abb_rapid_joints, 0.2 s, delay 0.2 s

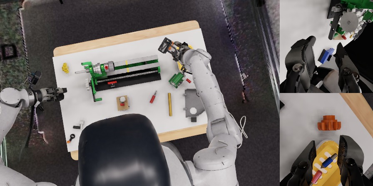R joints -65 -61 75 -73 -87 -35 38, 527 -308 66, 55 18 -81, 68 -67 31, 34. L joints 25 -38 10 -58 -55 -18 -54, 414 264 109, 10 -76 -64, 24 -61 76, 28. Camera 155 -49 1361, 14 -3 -99, -20 -98 0
T_ROB_R: MoveAbsJ [-65.0,-61.4,74.8,-73.3,-87.2,-34.9,37.8], vmax, fine, tool0;
T_ROB_R: g_MoveTo 34.0;
T_ROB_L: MoveAbsJ [24.9,-38.4,9.6,-58.2,-55.4,-17.6,-53.6], vmax, fine, tool0;
T_ROB_L: g_MoveTo 27.9;

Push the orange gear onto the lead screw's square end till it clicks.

T_ROB_R: MoveAbsJ [-64.0,-61.1,74.3,-72.3,-87.3,-36.0,37.1], vmax, fine, tool0;
T_ROB_R: g_MoveTo 59.4;
T_ROB_L: g_MoveTo 28.2;
